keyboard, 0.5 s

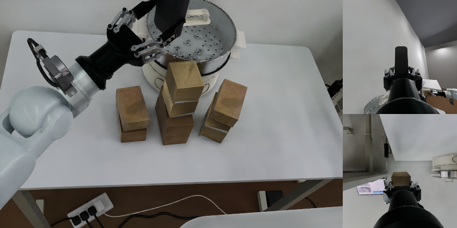R 731 724 564, -11 9 99, -99 0 -11, 67. L 60 398 482, 71 -34 62, 66 0 -76, 62. Camera 915, 13 83 54, 99 -16 0

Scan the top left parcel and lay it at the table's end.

R> f45 x40 L> x41
